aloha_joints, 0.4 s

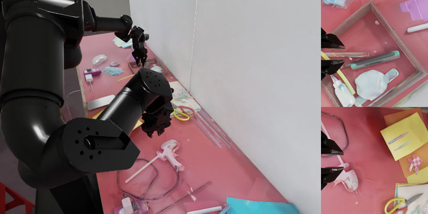R joints 18 -62 28 -139 12 48 54, 231 -200 150, 3 35 -94, 100 -7 0, 23. L joints -17 43 -9 -53 107 52 59, 395 502 59, 4 5 -100, 78 -62 0, 21. Camera 55 -726 709, 28 73 -62, 93 -37 -1
[-0.296, 0.753, -0.149, -0.931, 1.867, 0.915, 1.028, 0.20, 0.321, -1.076, 0.483, -2.422, 0.212, 0.842, 0.936, 0.21]

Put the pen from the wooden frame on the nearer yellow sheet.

[-0.296, 0.752, -0.149, -0.931, 1.867, 0.915, 1.028, 0.19, 0.364, -1.094, 0.431, -2.417, 0.184, 0.824, 0.915, 0.21]
